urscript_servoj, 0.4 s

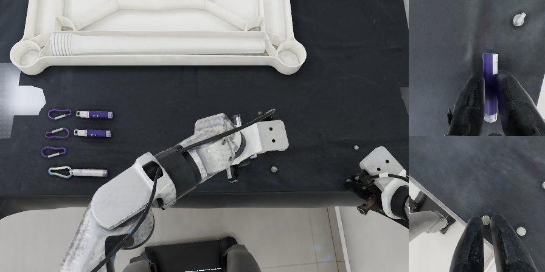R joints -13 -96 44 8 69 -2 31, 218 -314 25, 43 32 -84, 57 -82 -3, 8. L joints -95 2 -75 46 -38 50 -41, 289 -117 32, -1 -36 -93, -100 -5 3, 12. Camera 149 -8 719, 26 -5 -96, -11 -99 3
servoj([-0.2326, -1.6833, 0.7717, 0.1481, 1.2097, -0.0287, 0.5423]) # right
rq_move(230) # right
servoj([-1.6635, 0.0319, -1.3098, 0.8067, -0.6628, 0.8737, -0.7196]) # left
rq_move(217) # left

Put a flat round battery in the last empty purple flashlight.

servoj([-0.2441, -1.6894, 0.7584, 0.1472, 1.2168, -0.0457, 0.5378]) # right
rq_move(240) # right
servoj([-1.6699, 0.0379, -1.3018, 0.7933, -0.6664, 0.8765, -0.7014]) # left
rq_move(255) # left
